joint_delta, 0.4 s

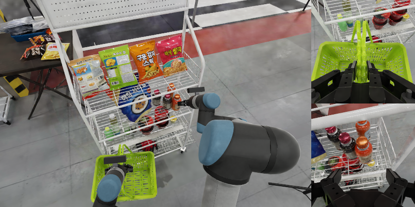R joints -209 -55 101 -173 -70 -14, 748 -420 826, 66 2 -75, -11 -99 -12, 85. L joints -222 -67 135 -191 -74 -24, 521 47 770, 56 -15 -81, -25 -97 1, 19. Camera 149 -1 1634, 62 -22 -76, -34 -94 0

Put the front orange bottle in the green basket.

R489607506322532446500 L500500500500500500481
